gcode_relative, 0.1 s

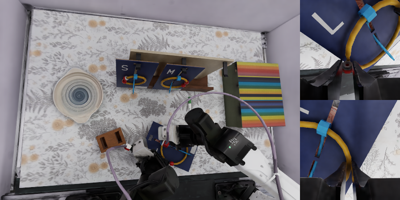R 254 0 81, -6 47 -88, 100 0 -7, 7. L 160 47 85, 37 -41 -83, 49 -67 55, 14. Camera 315 218 702, 12 -19 -97, -1 -98 19

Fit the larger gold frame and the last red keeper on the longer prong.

T1 G91 G1 X0.0 Y0.0 Z0.0 A0.0 B0.0 C0.0 S0.0
T2 G91 G1 X0.4 Y0.0 Z0.2 A0.0 B0.0 C0.0 S0.0
